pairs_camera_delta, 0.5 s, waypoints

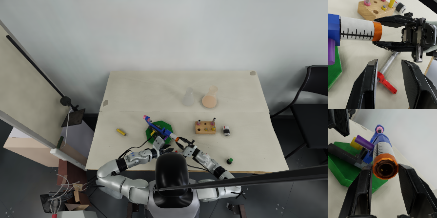R 85 180 1007, -78 -53 34, 50 -85 -17, 28. L 37 212 971, 83 -13 54, 54 45 -71, 27. Camera 1053, -3 -53 -85

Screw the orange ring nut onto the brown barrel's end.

R: position x=-1 y=+0 z=-1 rotation rx=-4.1 ry=-3.1 rz=+2.0 grip=-28 | L: position x=+0 y=+0 z=+0 rotation rx=+0.1 ry=+0.3 rz=+0.2 grip=+1
